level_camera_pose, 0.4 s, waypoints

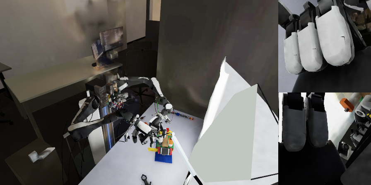R 25 815 700, 16 99 3, -90 14 41, 90, tips 28 132 76, 31 15 84, 22 77 10, 38 76 -3, 52 74 -17. L 151 866 797, 23 76 -61, -94 0 -35, 28, tips 33 -95 74, 33 -41 76, 21 -71 12, 35 -70 -1, 51 -70 -13. Camera 1092, 0 53 85, 100 0 0
R506704425516599503410514541090t500500500i500500500m500500500r500500500l500500500 L538716449523576439406500465028t500500500i500500500m500500500r500500500l500500500

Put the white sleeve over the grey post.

R506704425516599502410514541094i500501500 L538720449523576439406500465000
